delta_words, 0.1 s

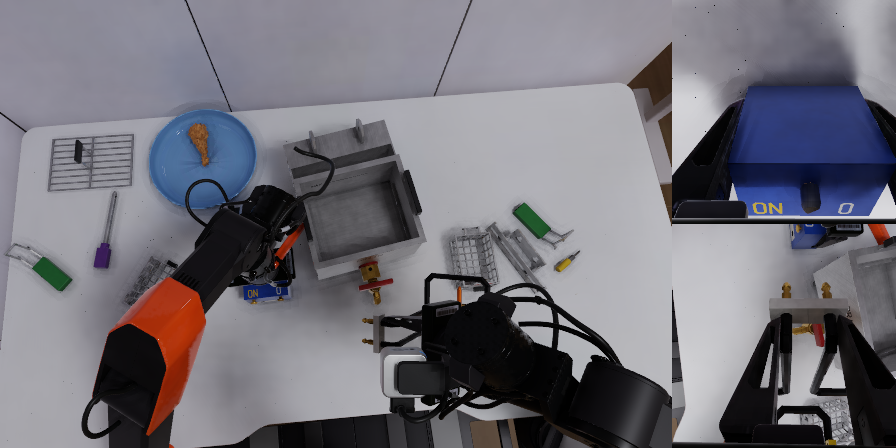R 67 589 24, -64 73 23, 1 -30 95, 33. L -119 811 136, 0 100 0, 99 0 13, 72. Camera 837, 0 96 27, 100 0 0

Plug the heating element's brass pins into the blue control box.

R right 0 tipaway 0 close 33 L right 0 tipaway 0 close 41
